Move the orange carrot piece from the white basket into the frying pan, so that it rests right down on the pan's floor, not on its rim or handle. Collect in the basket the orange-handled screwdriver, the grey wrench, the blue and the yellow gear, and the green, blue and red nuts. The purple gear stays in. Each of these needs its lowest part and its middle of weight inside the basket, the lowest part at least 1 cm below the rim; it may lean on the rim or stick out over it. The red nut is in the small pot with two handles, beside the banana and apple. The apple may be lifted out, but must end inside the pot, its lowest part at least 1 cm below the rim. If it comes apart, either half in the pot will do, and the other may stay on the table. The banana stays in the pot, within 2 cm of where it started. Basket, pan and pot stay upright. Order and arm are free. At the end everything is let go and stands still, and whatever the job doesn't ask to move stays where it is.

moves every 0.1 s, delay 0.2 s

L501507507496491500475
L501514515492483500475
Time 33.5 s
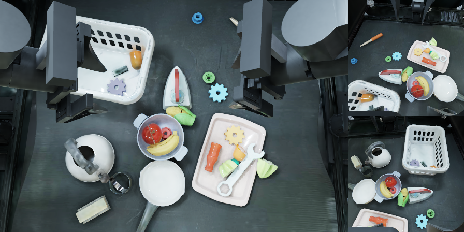C577 R526617292432574503508504600073 L468612286575566504506499400073

L501531528484468499486
L498549540479457500508
L496560549474448498500
L498561551473444494500
L499556551473442488500
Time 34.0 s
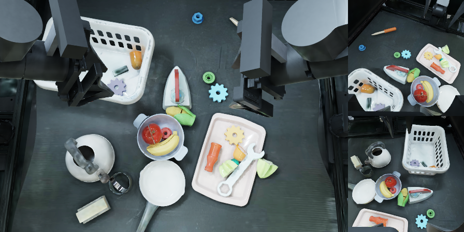C577 R526617292432574503508504600073 L467623296571567519540482410049

L500550550475441482500
L500545545479443479500
L499541541483446478500
L500534533488453480500
L500529528491459482500
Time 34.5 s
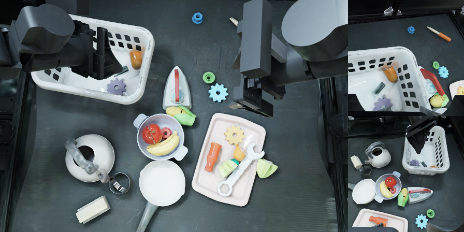C577 R526617292432574503508504600073 L464643312558569543581457459049

L499524521495469486500
L497524515496476491500
L495519509497485496500
L496515506498490499500
L496513503499494501500
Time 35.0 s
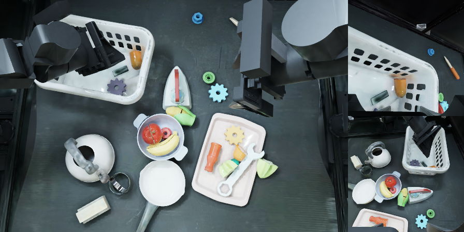C577 R526617292432574503508504600073 L464651320549563560580440498049

L494514502499496502500
L494516500499497503500
L493516500499498504500
L493515499499499504500
L495510499499500503500
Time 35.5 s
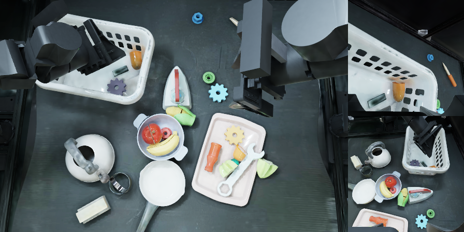C577 R526617292432574503508504600073 L464652322547562563578437503049

L498504499
hold
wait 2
L508510505498499501500
L515520510496498501500
L521525515496497500500
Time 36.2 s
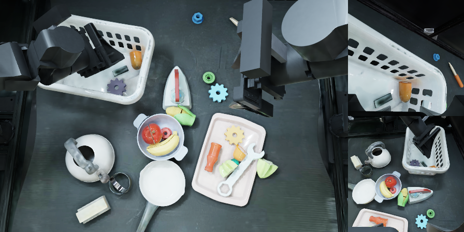C577 R526617292432574503508504600073 L463655322545564563580440504049

L525517517497497497500
L527501516499498493500
L527491514501499491500
L524488511501500491500
L521491510501501493500
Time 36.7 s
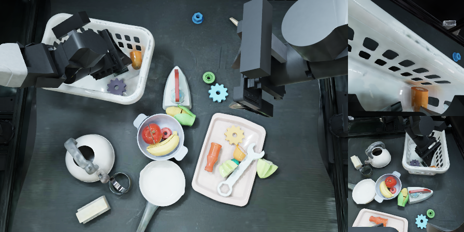C577 R526617292432574503508504600073 L466669325538570560584447510049

L518495509500501495500
L517496508500501495500
L516497508500501496500
L515499507500501497500
L513500507
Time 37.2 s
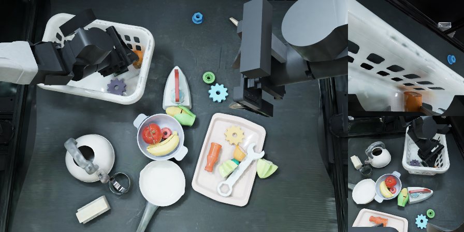C577 R526617292432574503508504600073 L471670328540568561581443510049

L512500506
L511497506500501497500
L509497504
L507497503
L506497502
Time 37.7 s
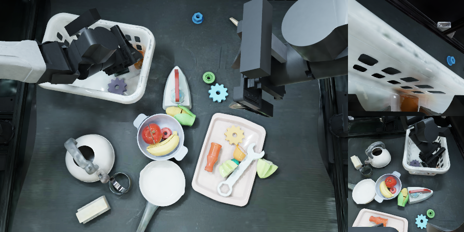C577 R526617292432574503508504600073 L473671329541567562581442510049

L506497502
L506497502
L505497502
L504497501
L502497500
L502497500
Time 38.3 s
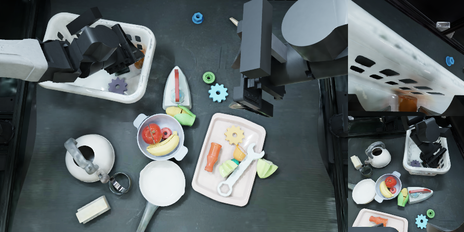C577 R526617292432574503508504600073 L474671330541567561580441510049

L501497501
L501498501
hold
hold
hold
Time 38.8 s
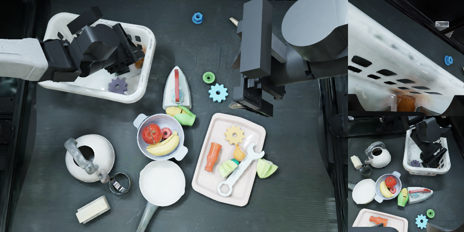C577 R526617292432574503508504600073 L474671330542567561580441510049

L500499500500500500460
L500499500500500500460
L500499500500500500471
L500499500500500500482
L500499500500500500483
L500499500500500500483
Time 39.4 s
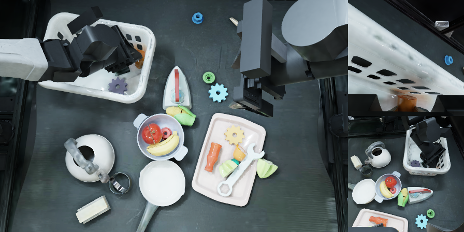C577 R526617292432574503508504600073 L474671330542567561580441510024

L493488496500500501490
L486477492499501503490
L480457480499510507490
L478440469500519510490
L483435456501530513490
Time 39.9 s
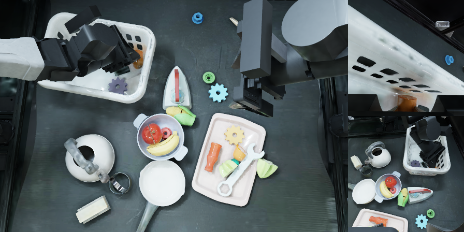C577 R526617292432574503508504600073 L472668329541569560581443509024

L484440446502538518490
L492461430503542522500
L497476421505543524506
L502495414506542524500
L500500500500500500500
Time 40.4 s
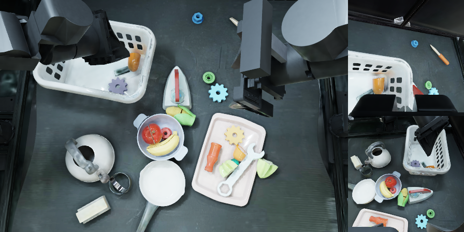C577 R526617292432574503508504600073 L475636311558569545582451470002

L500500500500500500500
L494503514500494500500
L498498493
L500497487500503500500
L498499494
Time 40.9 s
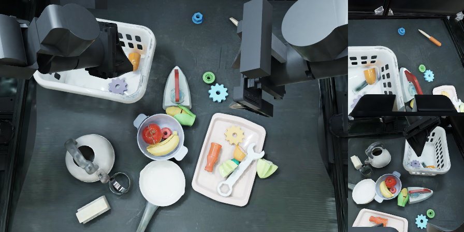C577 R526617292432574503508504600073 L477634305560570540580454460002

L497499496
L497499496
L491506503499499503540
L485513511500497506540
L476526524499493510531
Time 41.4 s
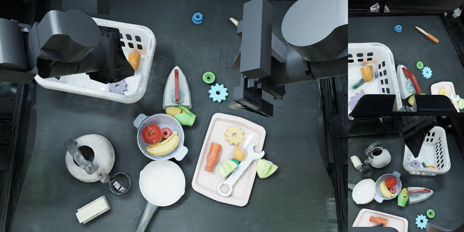C577 R526617292432574503508504600073 L477634304560570539580455459008

L469538534499490514509
L469548534499490516500
L473554527499492517500
L481549517499494515500
L485541512499496512500
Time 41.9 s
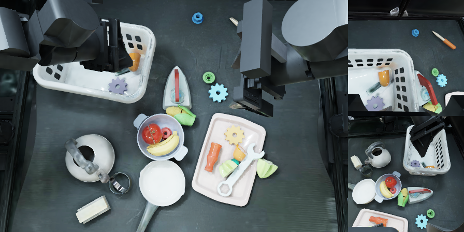C577 R526617292432574503508504600073 L470640314549575544587461469045

L490527508500497508500
L493518506501498505500
L494515505501499504500
L494514505500499503500
L494514504500499503500
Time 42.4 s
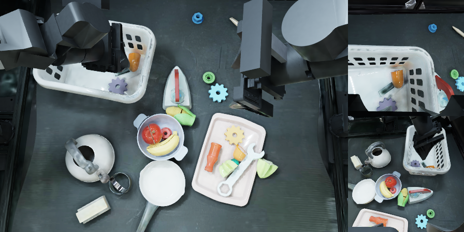C577 R526617292432574503508504600073 L468649316541580544591469472045

L495514504500499503500
L496512503500499503500
L499507502
L500503502
hold
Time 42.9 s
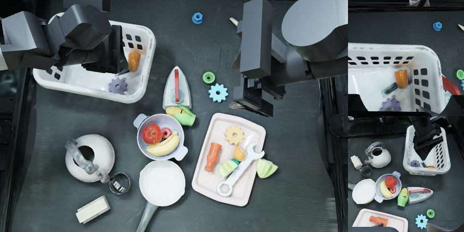C577 R526617292432574503508504600073 L466652316538582544592472473045

hold
hold
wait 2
L503508505502502501500
L508516511505504501500
L510528515505504502500
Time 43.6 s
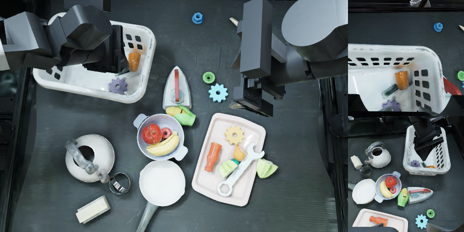C577 R526617292432574503508504600073 L467652317538581545592472473045

L511535517505504503500
L511529514504503502500
L511520512503503500500
L511510509503502497500
L510505507502501497500
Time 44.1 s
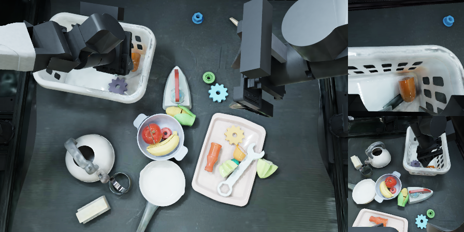C577 R526617292432574503508504600073 L468666322534582546593479468045

L509506505501501497500
L508507504
L507508503
L506509502
L506509502
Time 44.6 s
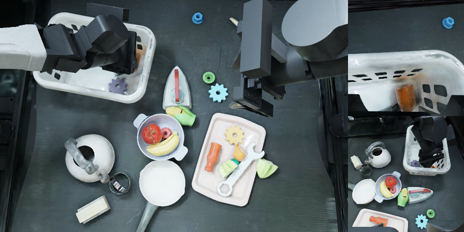C577 R526617292432574503508504600073 L470668324536580548592478467045

L506509502
L505508501
L505508501
L504505500
L503503499
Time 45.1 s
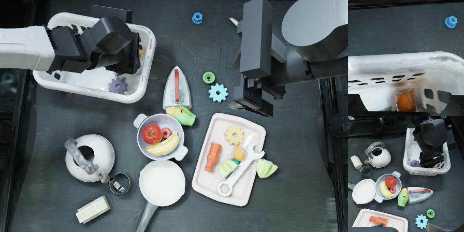C577 R526617292432574503508504600073 L471672325536580548592478467045

L503501498
L503501498
L502501498
L502501498
L502501498
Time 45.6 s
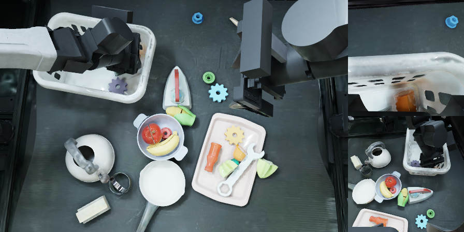C577 R526617292432573503508504600073 L472673326537580548592477467045

L501501498
L501501498
hold
hold
hold
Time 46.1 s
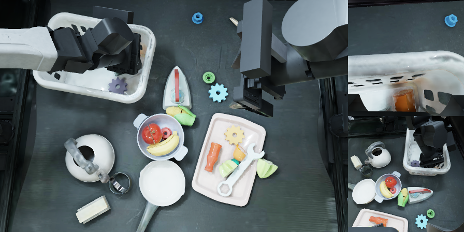C577 R526617292432573503508504600073 L472673325537580547591477467045

L500500500501500501461
L500500500501500501461
L500500500501500501475
L500499501501500501481
L500499502501499501481
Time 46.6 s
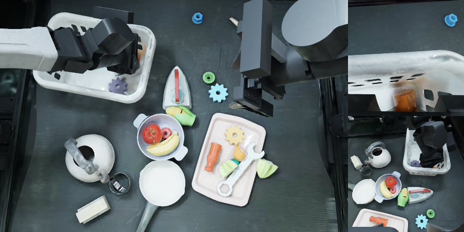C577 R526617292432573503508504600073 L472673325537580547591477467026

L499499502501499500481
hold
hold
hold
hold
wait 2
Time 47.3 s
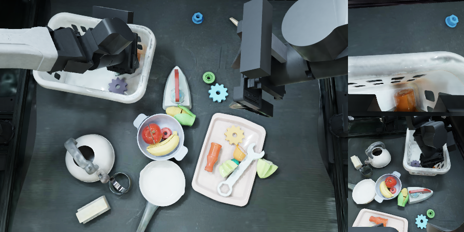C577 R526617292432573503508504600073 L472673326537580548592478467026

L499489499499500502490
L497477498498501504490
L493454492499503505490
L491435486501505504490
L484423471503510504490
L479420457505514505490
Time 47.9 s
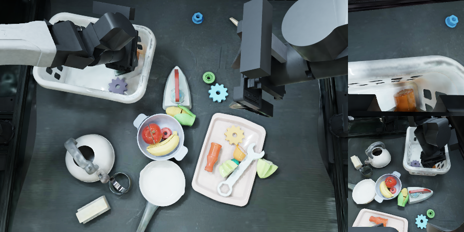C577 R526617292432573503508504600073 L471668325533582546593481467026

L484433441505520507490
L490448433505523508490
L501468425504526509490
L508481422504527509490
L512495421504527508490
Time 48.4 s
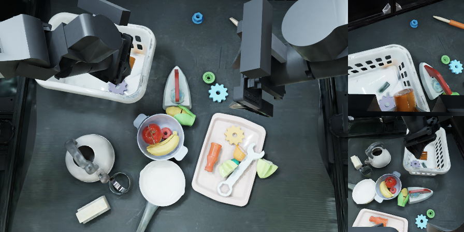C577 R526617292432573503508504600073 L472640303544580542580487442026

L516507422504526508490
L514520424504525508490
L515524424504525507490
L517527425504525504490
L522528425503526502490
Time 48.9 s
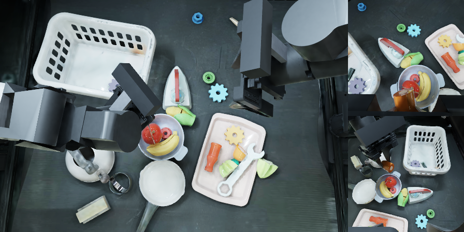C577 R526617292432573503508504600073 L478643272548583529557496418026

L529533435503527500490
L534537443503529499490
L532538464502523499490
L528536478500518498490
L519526488499512497490
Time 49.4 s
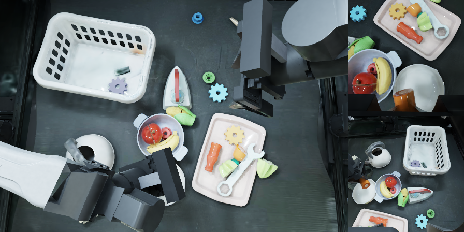C577 R526617292432573503508504600073 L485661248547586518525507404026

L512520492498508497490
L505513494498505499490
L503509495498503500490
L501506495498502500490
L501504496498502500490
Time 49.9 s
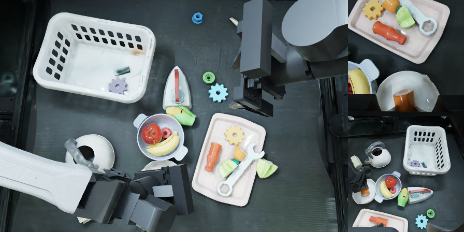C577 R526617292432573503508504600073 L489670245550585514514508401026

L500503496
L499504497
L498504497
L498503498
L499502499
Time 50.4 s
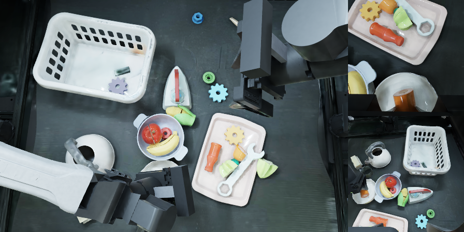C577 R526617292432573503508504600073 L490671244551585512513507401026

hold
hold
hold
hold
L500500501500500500523
L500500501500500500523
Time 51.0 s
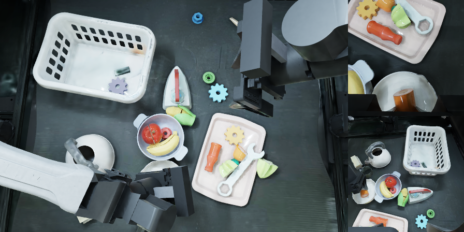C577 R526617292432573503508504600073 L490671243550586511512506401025

L500500500500500500521
hold
hold
hold
hold
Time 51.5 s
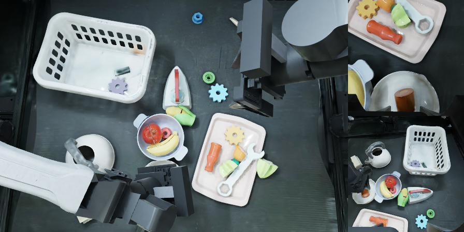C577 R526617292432573503508504600073 L490672244550586511512506401048

L497492500500500501500
L493485500500501502500
L490478500499503504500
L490469499498506506500
L493462501496512508500
L496459503494516509500
L496464516494521512500
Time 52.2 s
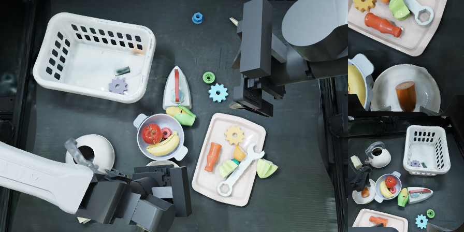C577 R526617292432573503508504600073 L487670243544589510508507401048

L494470526494526516500
L493477536496532519500
L492484542497536520500
L490491543500541521500
L488492542501546521500
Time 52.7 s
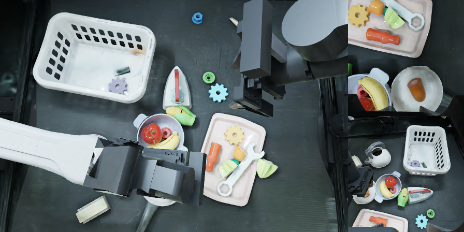C577 R526617292432573503508504600073 L489659253533594493483499401048

L487490539499542518500
L487488539497537516500
L483490532496526513500
L484493527496516511500
L485495514497510508500
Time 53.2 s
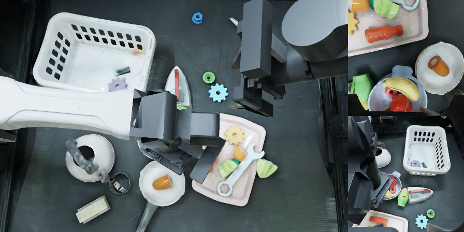C577 R526617292432573503508504600073 L490657271508598482444490418048

L490495505497506505500
L495494499498504502500
L497494497
L499494498
L500494498
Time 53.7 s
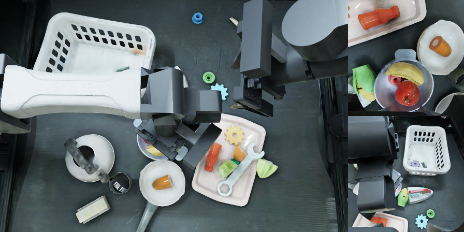C577 R526617292432573503508504600073 L486657277498598478437482424048

L500494498
L501496499
hold
hold
hold
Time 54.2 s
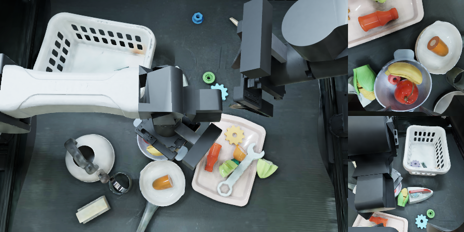C577 R526617292432573503508504600073 L487655277499598478437482425048

hold
hold
L502509498500500498514
L503518498500500496514
L499525498500500498508
L497523498500500498500
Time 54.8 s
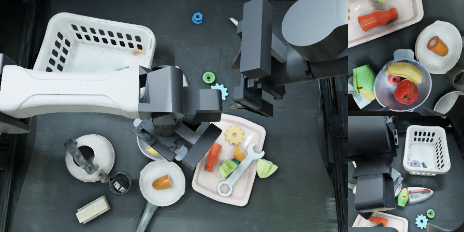C577 R526617292432573503508504600073 L486658277497597478437481425064

L502511498500500495500
L504505499500500493500
L504501499500500493500
L504500499500500493500
L503499499500500494500
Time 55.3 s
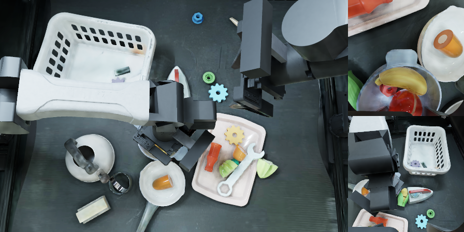C577 R526617292432573503508504600073 L484669276493597478437478425062

L501499499500500494500
L500495499500500495500
L500495499500500496500
L501495499500500497500
L500494499500500497500
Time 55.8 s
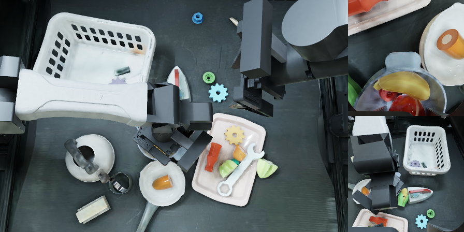C577 R526617292432573503508504600073 L484671276495597478437480425062

L500494499500500497500
L500494499500500497500
L500494499
L500495500
L499495500
L500496500
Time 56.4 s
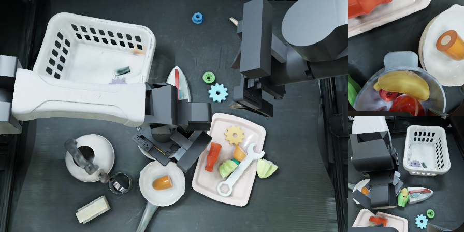C577 R526617292432573503508504600073 L484671276497597478436481425062

L500497501
hold
hold
hold
R500500500500500500467 L500500501500499500482
R500500500500500500467 L500500500500500500482
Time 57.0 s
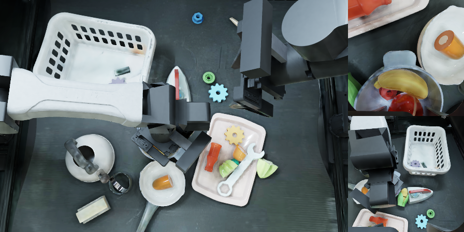C577 R526617292432573503508504600073 L484670276498597478436482425062

R500500500500500500480 L500500500500500500490
L500500500500500500492
R500500500500500500505 L500500500500500500492
L500500500500500500493
hold
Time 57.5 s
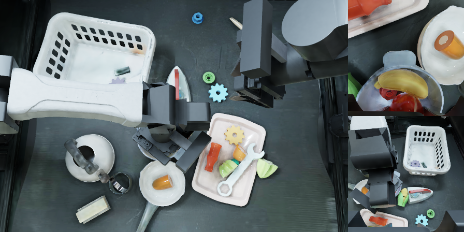C577 R526617292432573503508504600041 L484670276498598478436482425052

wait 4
L498490502500500502490
L497480505500500504490
L503460503500499503490
L509446502500498500490
L497452478500499500490
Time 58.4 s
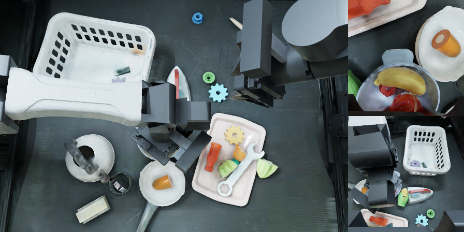C577 R526617292432573503508504600041 L484666276497597478436481425051

L478468457499499504504
L458484438500499509500
L453482426500500508490
R494512500499508494500 L457477429500499504490
R488523500499515489500 L463476437500497502490
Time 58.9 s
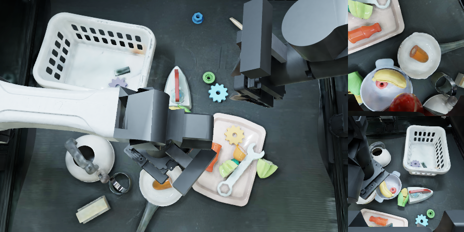C577 R526617292432573503508504600041 L480648259500597477433483428051

R477537495498525482500 L470482450500496502504
R471547490497531478500 L473489459501496502500
R469551488496536478500 L481493470501496502490
R471550489497539480500 L487493478501497500490
R474548490497540483500 L493494490501497500490
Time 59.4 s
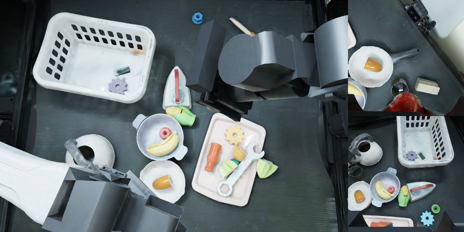C577 R517628288447584513527503596041 L469641237499597476431482430051

R475547489497540485500 L498495497501497499504
R477546488497537488500 L501496501501497499500
R478545488497535490500 L502496502501497499490
R482538489497530492500 L502497502
R485531490498526495500 L502497502
